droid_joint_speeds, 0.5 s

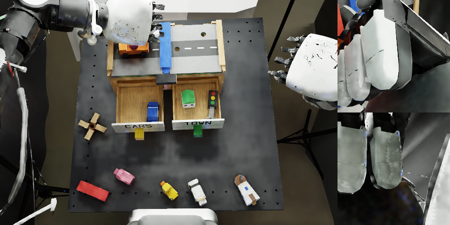R joints 15 -31 55 -129 47 31, 412 -217 209, -12 31 -94, -51 -84 -21, 28, tips 39 99 68, 41 45 73, 22 74 4, 36 74 -10, 49 73 -28. L joints 1 -85 118 115 -72 12, 587 98 147, 25 0 -97, 2 -100 0, 58, tips 24 -112 86, 22 -28 88, 23 -73 23, 39 -70 12, 57 -68 2. Camera 129 -10 839, 35 4 -94, 0 -100 -5

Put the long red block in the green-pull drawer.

[0.00, 0.00, 0.00, 0.00, 0.00, 0.00, 0.63, 0.000, 0.000, 0.000, 0.000, 0.000, 0.000, 0.000, 0.000, 0.000, 0.000, 0.000, 0.000, 0.000, 0.000, 0.000, -0.33, 0.08, -0.27, 0.29, -0.01, -0.42, 0.85, 0.000, 0.000, 0.000, 0.000, 0.000, 0.000, 0.000, 0.000, 0.000, 0.000, 0.000, 0.000, 0.000, 0.000, 0.000]
